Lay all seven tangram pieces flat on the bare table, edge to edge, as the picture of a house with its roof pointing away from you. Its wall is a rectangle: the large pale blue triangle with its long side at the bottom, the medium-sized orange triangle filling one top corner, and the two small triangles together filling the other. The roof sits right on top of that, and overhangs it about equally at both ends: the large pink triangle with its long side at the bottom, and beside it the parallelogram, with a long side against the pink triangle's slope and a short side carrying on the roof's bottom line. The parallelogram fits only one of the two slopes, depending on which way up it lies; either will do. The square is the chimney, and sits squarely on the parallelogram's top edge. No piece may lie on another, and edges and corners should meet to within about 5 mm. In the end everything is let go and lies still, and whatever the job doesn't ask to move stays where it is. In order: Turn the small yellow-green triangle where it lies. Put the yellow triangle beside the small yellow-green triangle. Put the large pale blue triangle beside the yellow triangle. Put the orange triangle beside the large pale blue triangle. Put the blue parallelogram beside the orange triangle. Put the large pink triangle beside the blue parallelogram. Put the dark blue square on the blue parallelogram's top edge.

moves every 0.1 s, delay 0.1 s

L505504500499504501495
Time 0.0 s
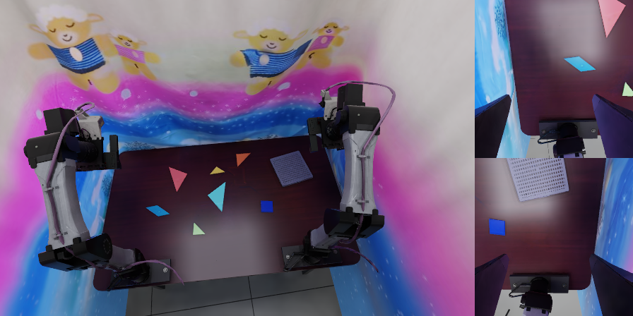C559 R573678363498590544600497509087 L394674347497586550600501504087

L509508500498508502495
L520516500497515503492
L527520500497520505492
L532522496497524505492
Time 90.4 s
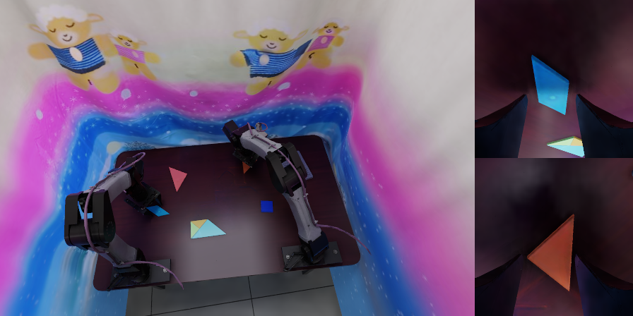C559 R513750396527592530576498435055 L414748338500600501556499583051

R496464502501485500510
R499474496496480496510
R500479494494476495506
R500481495494474495500
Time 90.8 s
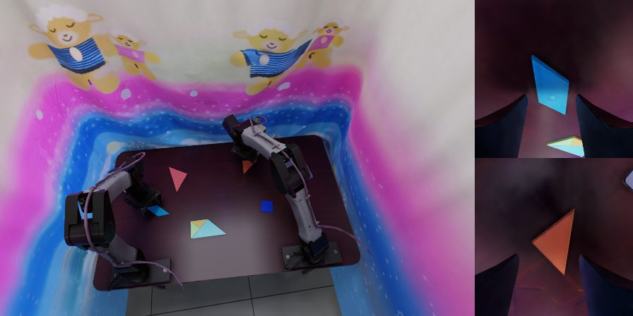C559 R513743396525592531583496445064 L414748338500600501556499583051

R501485494493473495500
R501486494492472495500
R501487495492471496500
R501489496493471496500
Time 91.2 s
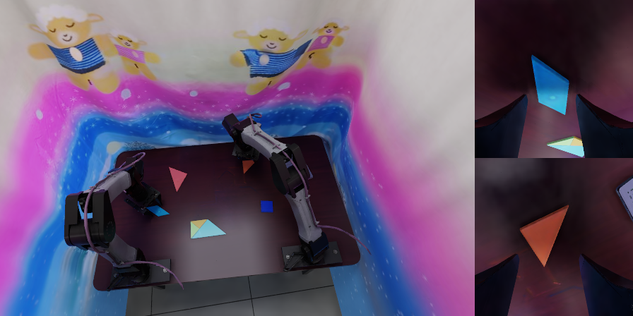C559 R514741393524593528594486468064 L414748338500600501556499583051

R502491495492471496500
R503491495492471496500
R503491496492471496500
R503491497492471496500
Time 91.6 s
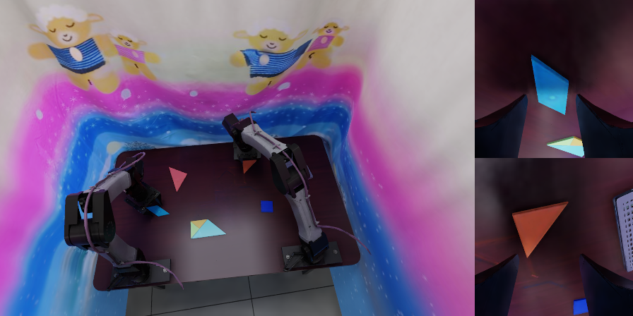C559 R516741391522594525598479496064 L414748338500600501556499583051

R502492498493471497500
R502493499493471497500
R502494499492471497500
R502494499492471498500
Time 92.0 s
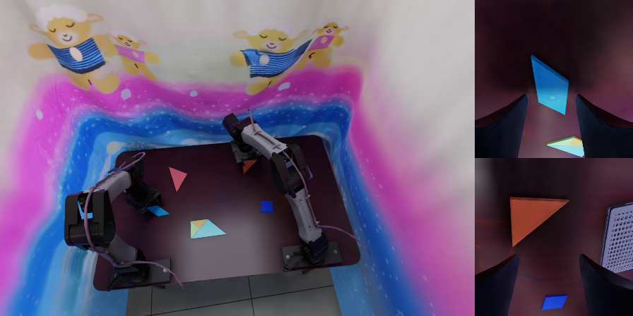C559 R517740390520595523594475524064 L414748338500600501556499583051

R501495500492471498500
R501496500492471498500
R501497501492470499500
R500498502492470499500
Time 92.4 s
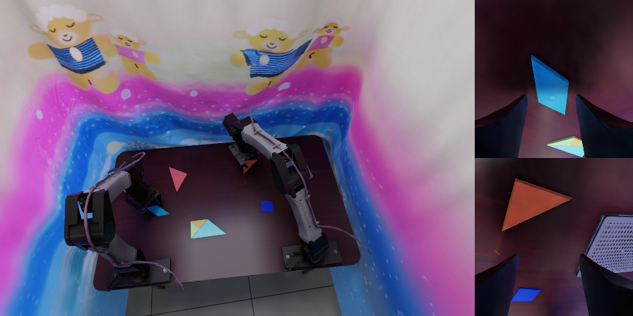C559 R518740389518596520583475550064 L414748338500600501556499583051

R500498502492470499500
R500499502492470499500
R500500503492470499500
R499501503492470500500
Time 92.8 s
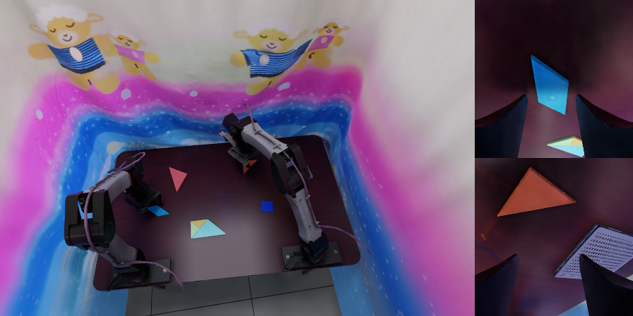C559 R519739389515597517564477573064 L414748338500600501556499583051

R498502504492470500500
R498503503492470500500
R497503504492470501500
R497504504492470501500
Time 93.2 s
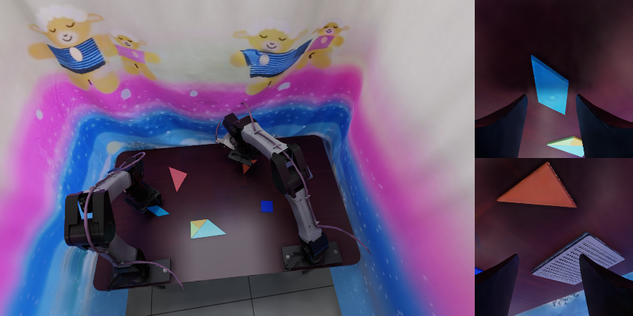C559 R519738390513598515541481589064 L414748338500600501556499583051

R496504504492470501500
R496504504493470502500
R495504504493470502500
R494504503493470502500
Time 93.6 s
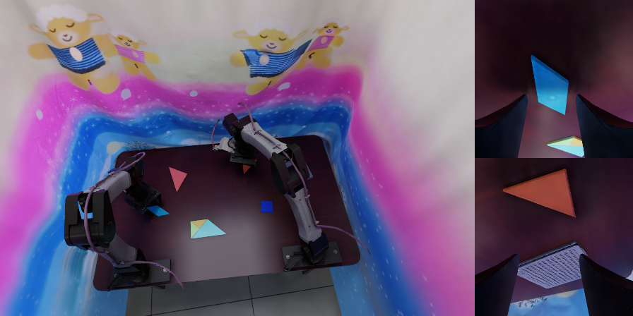C559 R518739391509599512514487598064 L414748338500600501556499583051

R494504503493470502500
R493505503493470503500
R492505503493470503500
R491505503493470504500
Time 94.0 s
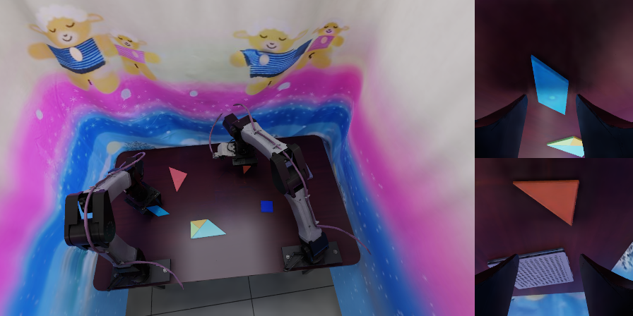C559 R516739391506599509486492599064 L414748338500600501556499583051

R490508504494469504500
R489511506495469503500
R489518505496470502500
R489524504496472502500
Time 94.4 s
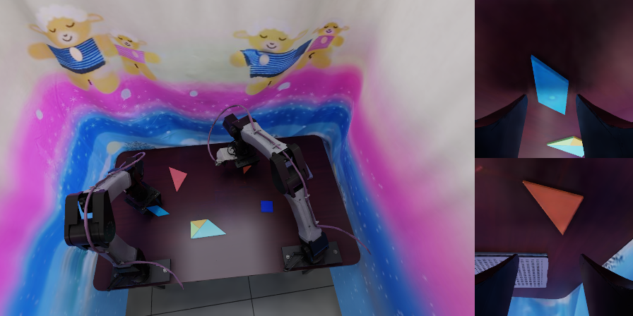C559 R514740392503600506459495591064 L414748338500600501556499583051

R490524501496478501500
R492525496495479500500
R492523496495481500500
R493522496495482500500
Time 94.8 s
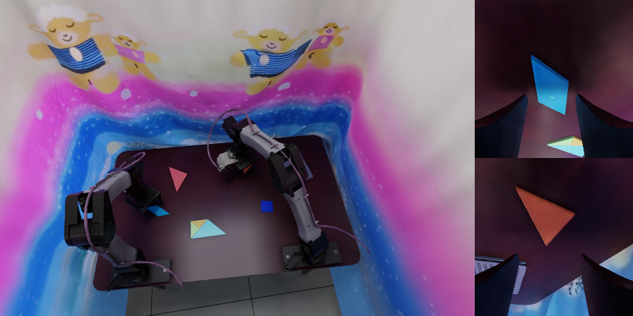C559 R511744394501600507440495580064 L414748338500600501556499583051

R494520496495485500500
R494520495496486500500
R494520495496487501500
R495518494496488500500
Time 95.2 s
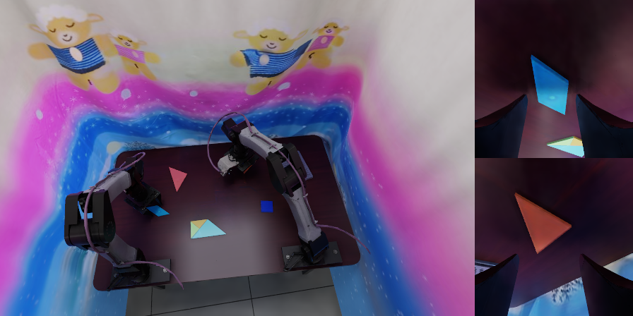C559 R510747395501600507430496571064 L414748338500600501556499583051

R496517494495491500500
R496516494495494501500
R497515494496496501500
R497513494496497501500
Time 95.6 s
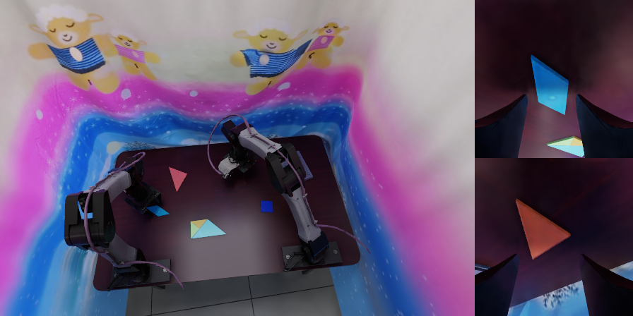C559 R509749395501600507425496566064 L414748338500600501556499583051

R498512493496498501500
R498511493496498501500
R498511493496498501500
R498511493496498501500
R498511493496498501500
R498510493496498501500
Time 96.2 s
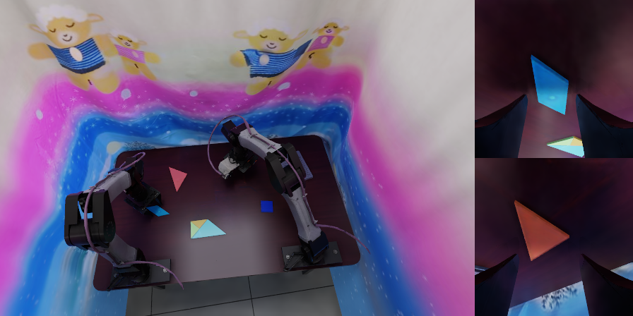C559 R509749395501600506425496566064 L414748338500600501556499583051

R498509495497499501500
R499506497
R500505497
R500505497
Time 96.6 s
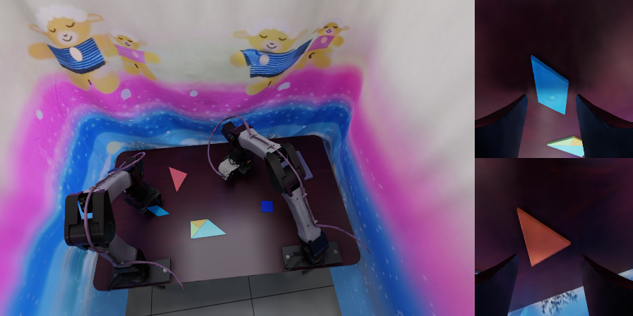C559 R509751394500600505424497565064 L414748338500600501556499583051

R500504498
R499503498
R499503499
R499503498
R499503499
R500503499
R500503499
R499503499
R499503499
R499503499
R500503499
R499506498498499500500
R499509497
R499511497
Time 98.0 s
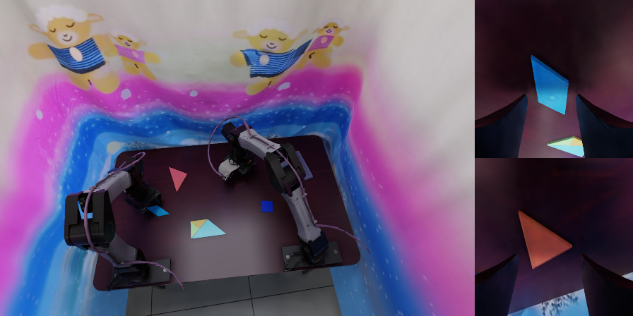C559 R509752394500600504424497565064 L414748338500600501556499583051

R499510496498499500500
R499509496
R499508497
R499506498
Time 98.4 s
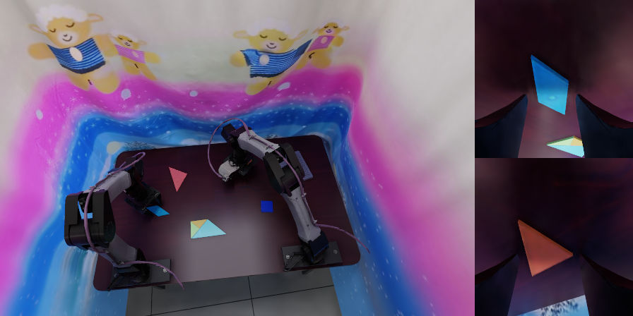C559 R508754393500600503423498564064 L414748338500600501556499583051

R500505498
R500502498
R500501499
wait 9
R499501500500500501495
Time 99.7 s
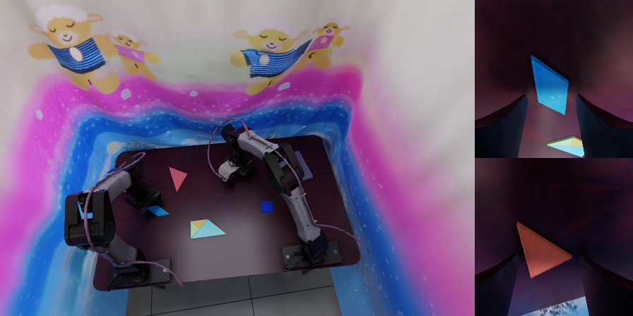C559 R508754393500600503423498564064 L414748338500600501556499583051

R499501500500500501495
R500501499500500500492
R501501499500501500492
R501501499500501500492
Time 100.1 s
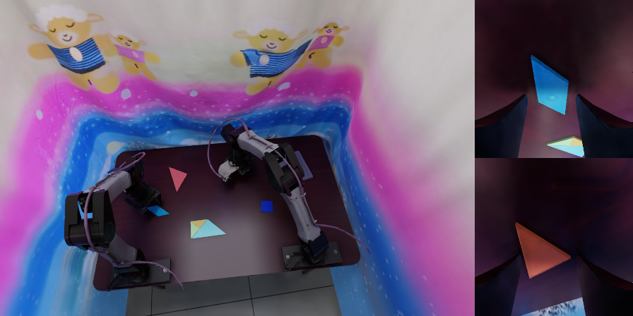C559 R507754393499600503423498563057 L414748338500600501556499583051

R502501499500501499492
R502501498500501499492
R502501499500501499492
R502501498500501499492
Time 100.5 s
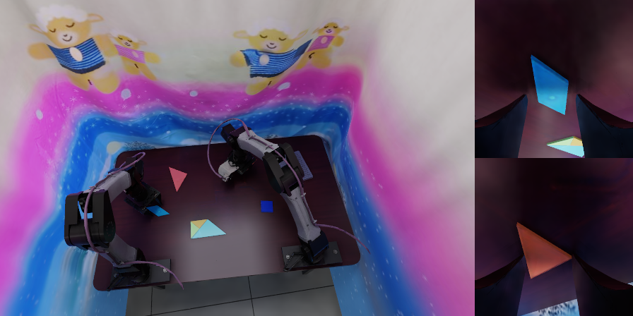C559 R507754393499600503423497563048 L414748338500600501556499583051

R502501499500501500495
R502501499500501499495
R498480504504501503506
R494460510509501506500
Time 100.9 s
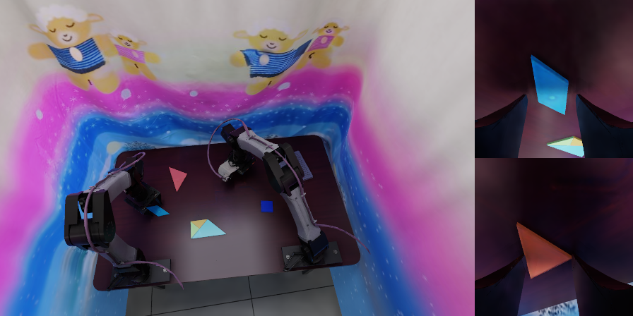C559 R507754393499600503423497563048 L414748338500600501556499583051

R494459500507505504500
R495458490504509503500
R490460478503516502500
R485464471503522501500
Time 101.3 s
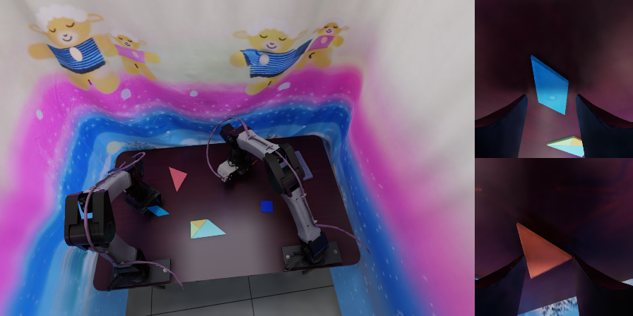C559 R507751390500600501424499565048 L414748338500600501556499583051

R487468478504520502500
R487471476504523502500
R488472473504526502500
R491473478504522502500
